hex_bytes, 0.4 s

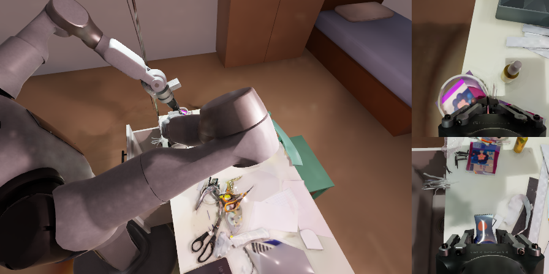R -118 779 506, -7 93 35, 98 0 20, 35. L -128 834 750, 32 94 13, 38 0 -92, 4. Camera 1260, 0 81 59, 100 0 0

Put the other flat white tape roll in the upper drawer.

79454F8287968038F2FFF8008008008008007FFFFF
